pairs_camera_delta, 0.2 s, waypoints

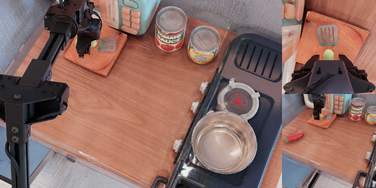R -118 -115 946, 1 29 96, -12 95 -28, 35. Camera 854, 0 -39 -92

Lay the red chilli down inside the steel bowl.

position x=+1 y=-2 z=-12 rotation rx=-0.1 ry=+0.0 rz=+0.0 grip=+1
